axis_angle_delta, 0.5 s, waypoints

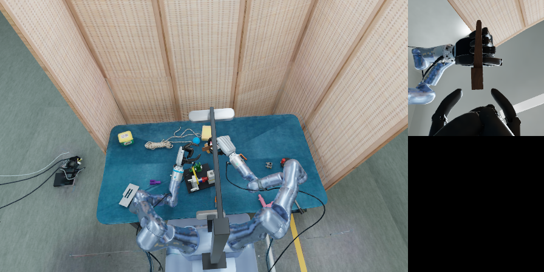R 443 -14 322, -3 96 -27, 82 18 55, 13, tips -28 101 106, -50 111 130, -52 87 95, -55 85 65, -70 83 53. L 424 42 325, -11 -88 46, 82 18 55, 41, tips 23 97 121, 45 126 140, 38 76 82, 48 74 63, 62 70 51. Camera -181 36 1406, 54 -2 -84, -6 -100 -1

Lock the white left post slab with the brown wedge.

right position: 0.0 0.0 0.0; rotation: -0.39 0.91 0.12 0.2; gripper: 0.0; index: 0.0 0.0 0.0
left position: -0.3 -3.6 1.6; rotation: -0.67 0.73 0.14 0.2; gripper: 3.8; thumb: 0.0 0.0 0.0; index: 0.0 0.0 0.0; little: 0.0 0.0 0.0
